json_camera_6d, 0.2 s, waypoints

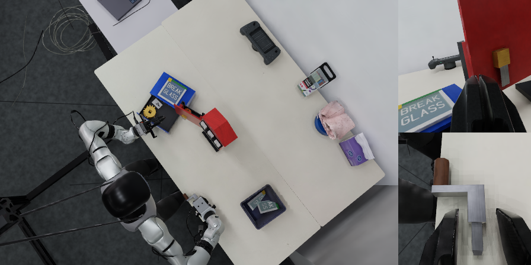R -4 296 1453, -44 -44 78, 79 -61 10, 29. L -152 -59 1387, 88 -44 -16, 45 89 6, 0. Camera 1504, 0 -15 -99
{"right": {"position": [-0.004, 0.296, 1.453], "rotation": [-0.429, -0.662, -0.614, 0.788, -0.607, 0.105], "gripper": 0.029}, "left": {"position": [-0.152, -0.059, 1.387], "rotation": [-0.112, 0.121, -0.986, 0.452, 0.890, 0.058], "gripper": 0.000}}

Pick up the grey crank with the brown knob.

{"right": {"position": [-0.009, 0.291, 1.459], "rotation": [-0.431, -0.655, -0.620, 0.783, -0.614, 0.105], "gripper": 0.029}, "left": {"position": [-0.152, -0.059, 1.387], "rotation": [-0.113, 0.121, -0.986, 0.452, 0.890, 0.057], "gripper": 0.000}}
